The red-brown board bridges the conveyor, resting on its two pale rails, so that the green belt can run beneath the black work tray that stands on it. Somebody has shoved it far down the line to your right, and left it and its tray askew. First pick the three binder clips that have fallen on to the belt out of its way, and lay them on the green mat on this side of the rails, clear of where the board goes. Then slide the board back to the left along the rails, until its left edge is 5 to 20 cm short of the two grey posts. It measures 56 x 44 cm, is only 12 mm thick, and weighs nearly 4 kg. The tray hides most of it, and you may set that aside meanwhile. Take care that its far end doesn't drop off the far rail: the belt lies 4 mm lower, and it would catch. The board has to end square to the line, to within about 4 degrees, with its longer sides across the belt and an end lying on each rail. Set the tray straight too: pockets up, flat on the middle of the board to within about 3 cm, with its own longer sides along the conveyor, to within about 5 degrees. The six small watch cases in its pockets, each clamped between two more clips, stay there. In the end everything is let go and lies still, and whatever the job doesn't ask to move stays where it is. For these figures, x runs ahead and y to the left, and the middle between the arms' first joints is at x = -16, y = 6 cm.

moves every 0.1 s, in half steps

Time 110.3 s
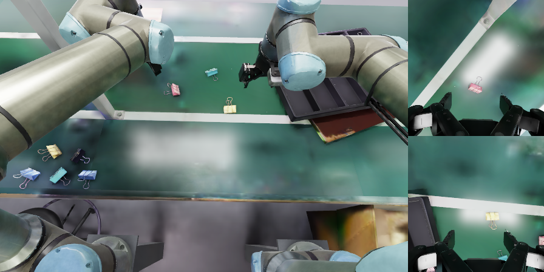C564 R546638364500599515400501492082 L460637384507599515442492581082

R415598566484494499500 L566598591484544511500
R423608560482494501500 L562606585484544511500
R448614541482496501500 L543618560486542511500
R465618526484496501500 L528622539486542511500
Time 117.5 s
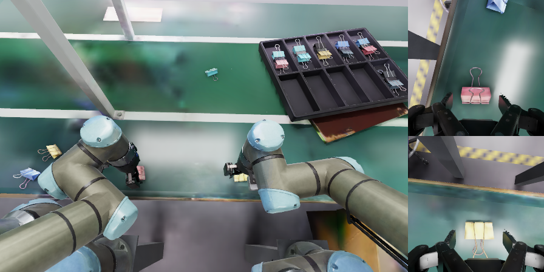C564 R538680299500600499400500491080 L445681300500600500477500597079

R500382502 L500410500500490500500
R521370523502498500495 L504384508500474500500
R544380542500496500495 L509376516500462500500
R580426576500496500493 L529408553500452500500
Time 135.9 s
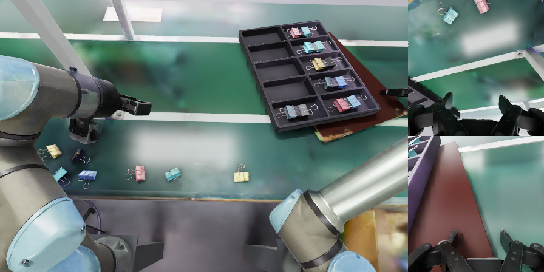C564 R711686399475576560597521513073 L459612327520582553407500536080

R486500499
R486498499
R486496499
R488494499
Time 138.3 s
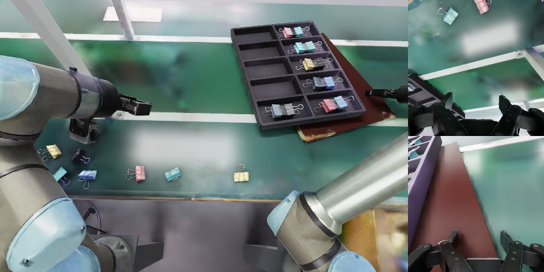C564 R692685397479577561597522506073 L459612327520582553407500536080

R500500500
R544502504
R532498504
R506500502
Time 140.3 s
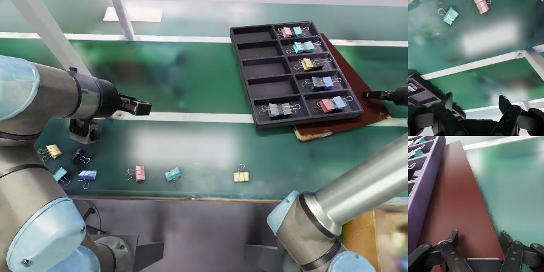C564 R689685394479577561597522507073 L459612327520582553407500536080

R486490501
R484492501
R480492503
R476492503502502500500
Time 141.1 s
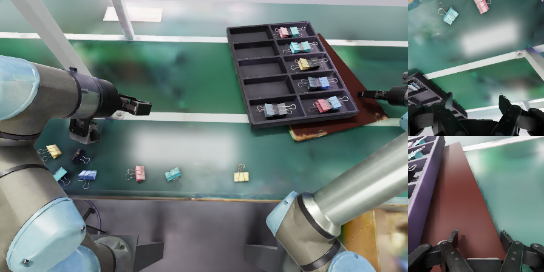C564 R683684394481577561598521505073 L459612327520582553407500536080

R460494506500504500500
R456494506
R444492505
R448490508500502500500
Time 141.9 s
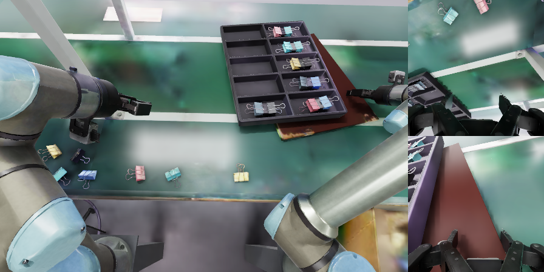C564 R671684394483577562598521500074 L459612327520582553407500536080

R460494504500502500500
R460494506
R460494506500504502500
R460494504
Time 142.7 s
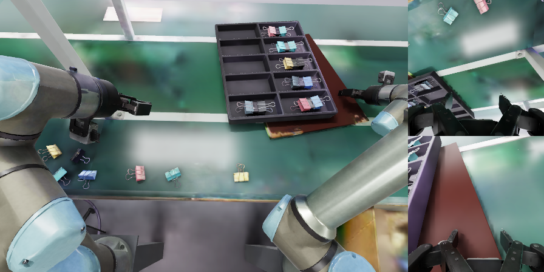C564 R661685395486577562598521496073 L459612327520582553407500536080

R500500500
R544506498
R534500500
R506500500
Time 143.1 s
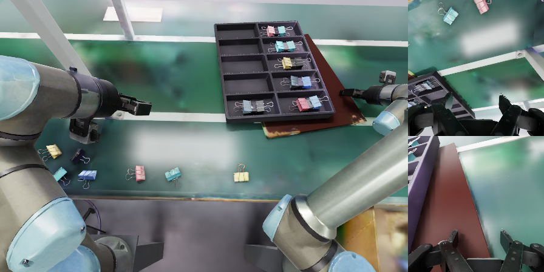C564 R664685395485577562598521497073 L459612327520582553407500536080

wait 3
R496502498
R490504498500498500500
R486504499500496500500
R484500499
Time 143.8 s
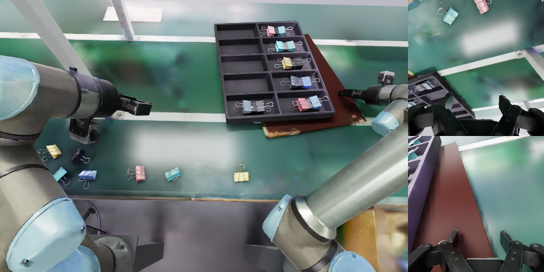C564 R663686395485577562598521498073 L459612327520582553407500536080

R486500499500494500500
R486496499
R488496501500494500500
R488494499
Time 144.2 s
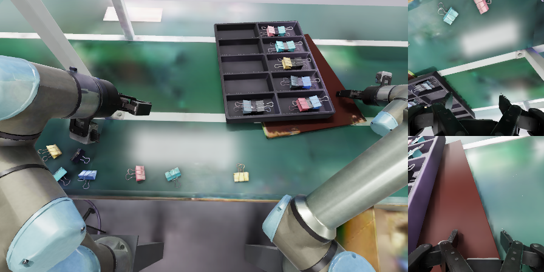C564 R661686394483577561598521501073 L459612327520582553407500536080

R488492501
R488490501
R488488503
R488488503
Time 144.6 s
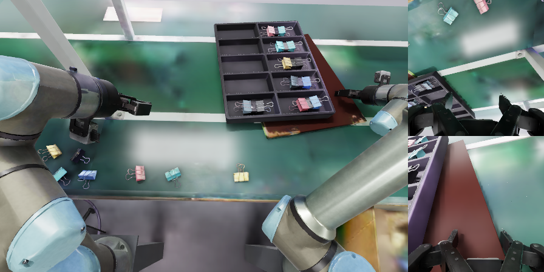C564 R659685395482577561598521502073 L459612327520582553407500536080

R484488503
R482490503
R478490503
R478492505
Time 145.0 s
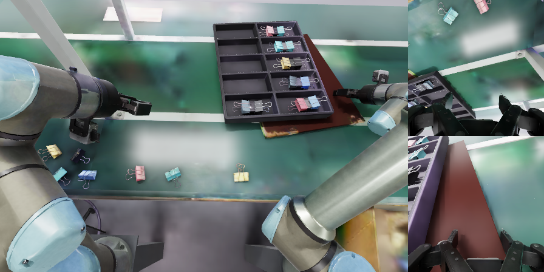C564 R657684395483577561598521501073 L459612327520582553407500536080

R478492505
R474494505
R468494506502502500500
R462494506
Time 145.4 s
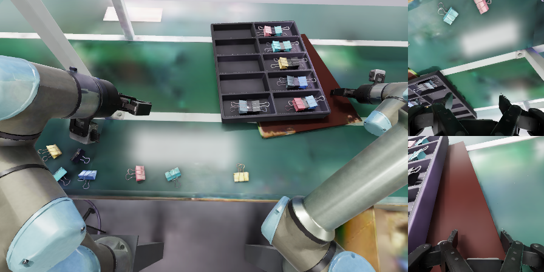C564 R653684395484577561598521500074 L459612327520582553407500536080

R460496506
R460496506
R436494507500502500500
R448492508
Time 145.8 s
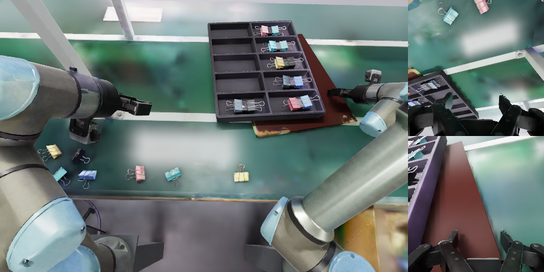C564 R651684395484577561598521500073 L459612327520582553407500536080

R446490509
R426488511
R458490508
R434486509502502502500
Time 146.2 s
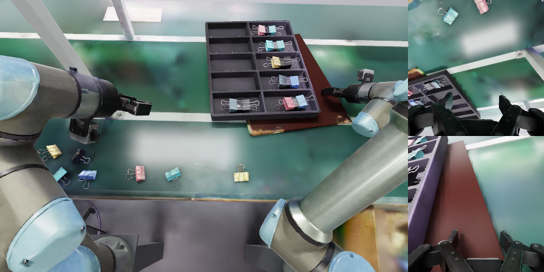C564 R644685396485578561598521498073 L459612327520582553407500536080

R500500500500500500500
R500500500
R536504496
R520498499
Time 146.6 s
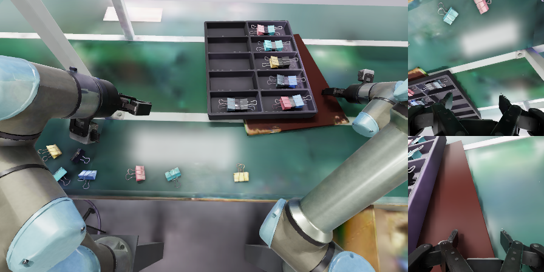C564 R645685396485578561598521498073 L459612327520582553407500536080

R508500500
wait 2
R498500502
R494502504
R490502508
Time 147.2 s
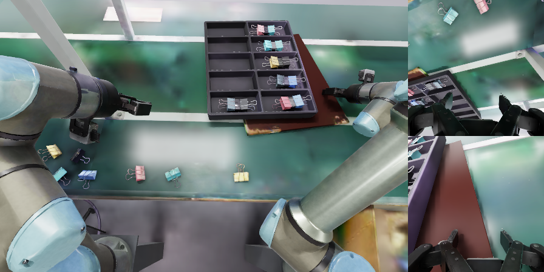C564 R645685396484578561598521498073 L459612327520582553407500536080

R490500508500502500500
R490498508
R488500509
R486500509
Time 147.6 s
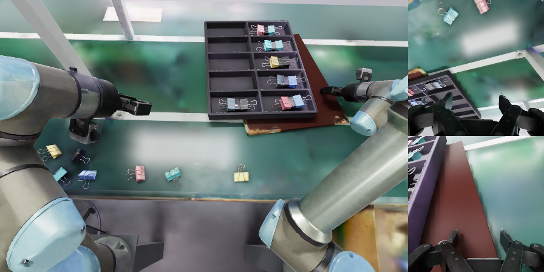C564 R643685398485578561598521498073 L459612327520582553407500536080

R488498509500502500500
R490494504
R488494503
R486492501
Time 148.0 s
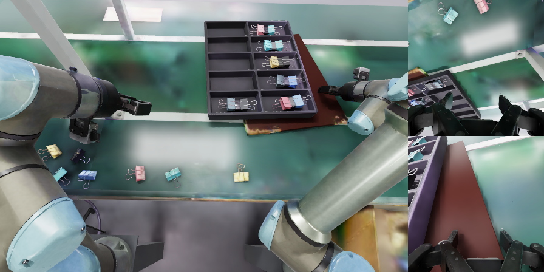C564 R641685398485578561598521497073 L459612327520582553407500536080

R486490503
R486490503
R484490503
R480490503
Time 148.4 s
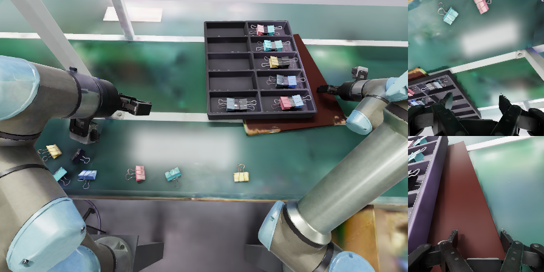C564 R639684398486578561598521496073 L459612327520582553407500536080

R480490505
R482492505
R482494505502502500500
R480494503
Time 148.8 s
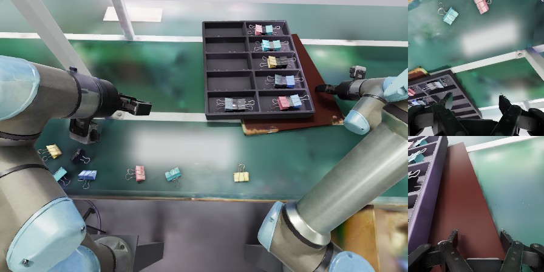C564 R637684399486578561598521496073 L459612327520582553407500536080

R480494503
R480496503
R480496505
R478494505
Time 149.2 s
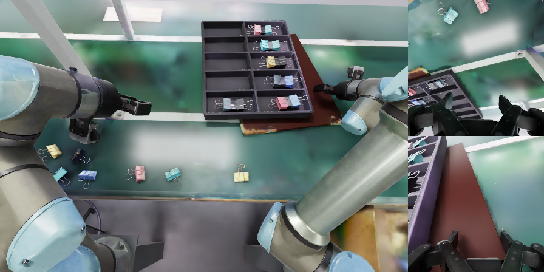C564 R636684399487578562598520495074 L459612327520582553407500536080

R476494505
R478494503
R478496505
R480496503500500500500
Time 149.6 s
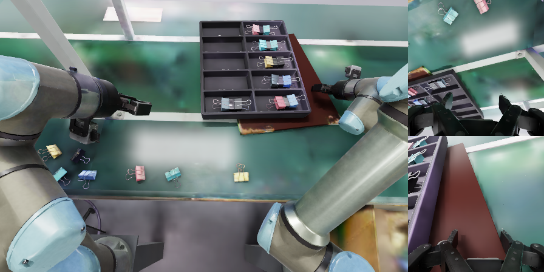C564 R633684399487578562598520495074 L459612327520582553407500536080

R480496505
R480496503
R480496503
R476496503
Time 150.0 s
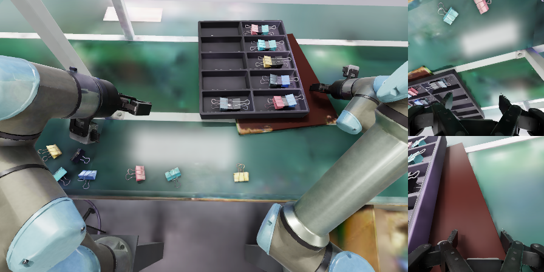C564 R631684400488578561598520494074 L459612327520582553407500536080

R478496503500500502500
R478496503
R476496503
R478496503
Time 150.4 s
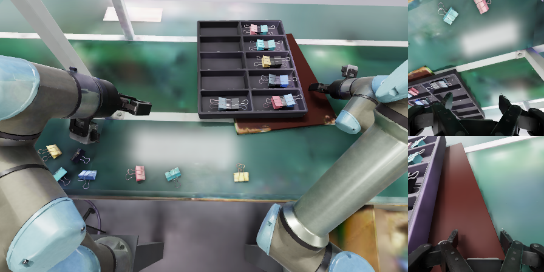C564 R630684400488578561598520494073 L459612327520582553407500536080

R470496505502500500500
R466494506
R474494505
R478496503
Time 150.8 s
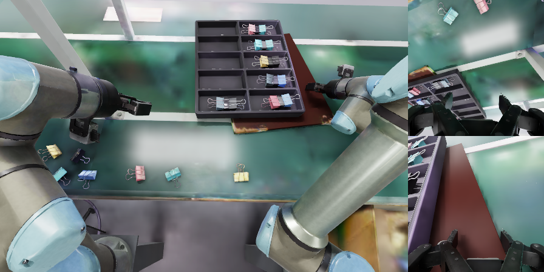C564 R627684400489578562598520493074 L459612327520582553407500536080

R478496503
R478496503500500502500
R476496503
R476496503
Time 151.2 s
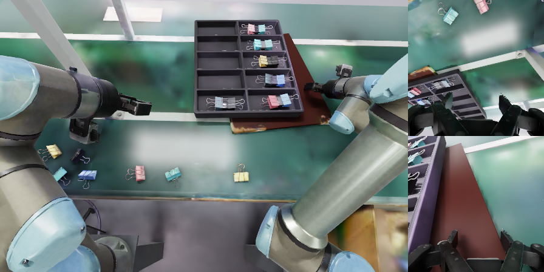C564 R626684400489578562598520492073 L459612327520582553407500536080

R476496503
R464494506
R464494506
R462492506502500500500
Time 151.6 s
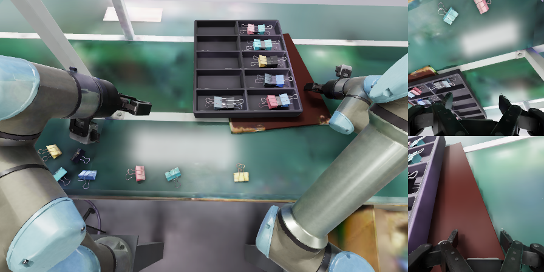C564 R624684400489578561598520492073 L459612327520582553407500536080

R456490506
R472490507
R456488508
R478492505
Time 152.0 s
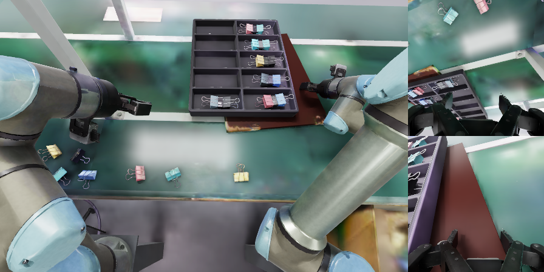C564 R621684401490578562598520491074 L459612327520582553407500536080

R476492505
R476494505
R476494505502500502500
R470492505
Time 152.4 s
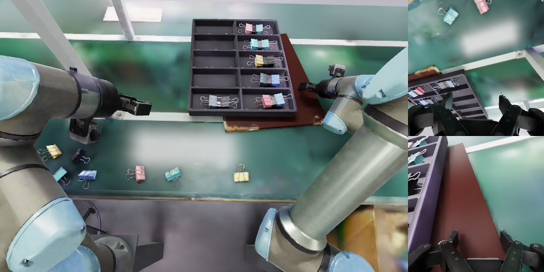C564 R620684401490578562598520491073 L459612327520582553407500536080

R468492506
R464490506
R458488508
R472490507
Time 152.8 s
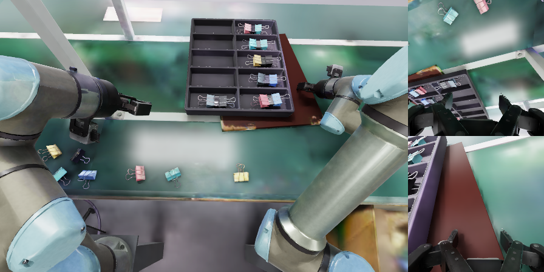C564 R617685401490578562597520491073 L459612327520582553407500536080

R460486506
R478490505502500500500
R472490505
R466488506
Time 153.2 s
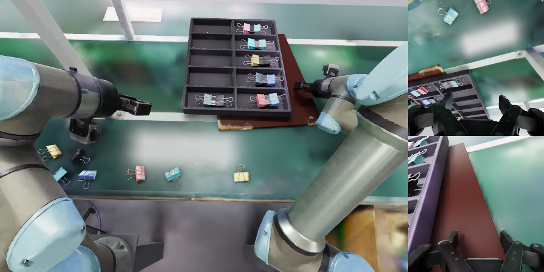C564 R615685402490578562597520490073 L459612327520582553407500536080

R470488505
R464486506
R484492505
R480492505
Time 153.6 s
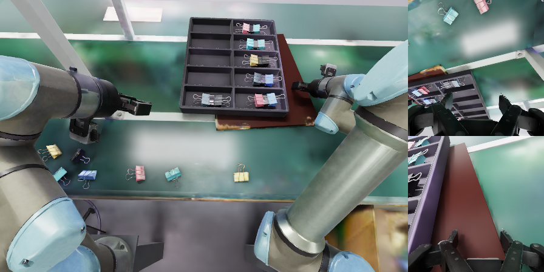C564 R612684402490578562597520490073 L459612327520582553407500536080

R478490507502500500500
R476488507
R472486507
R478488505
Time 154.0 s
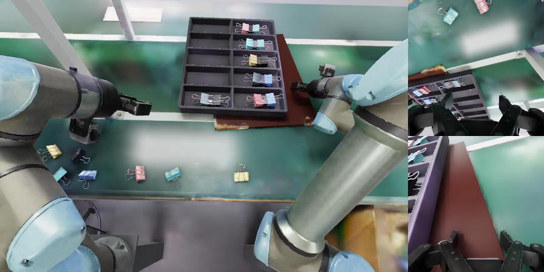C564 R611685402491578562597520489073 L459612327520582553407500536080

R470484507
R482488505502500502500
R474484507
R484490505
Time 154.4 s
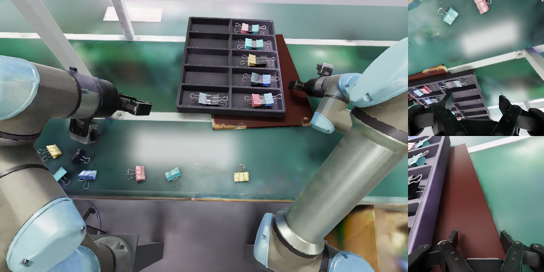C564 R609684402491578562597521488074 L459612327520582553407500536080

R484492505
R484492505
R486492505
R486492503
R484492503
R484492503
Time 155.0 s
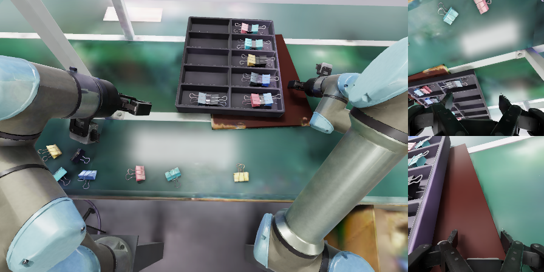C564 R608684402491578562597520488074 L459612327520582553407500536080

R484494505
R488494505
R488494505
R490494502
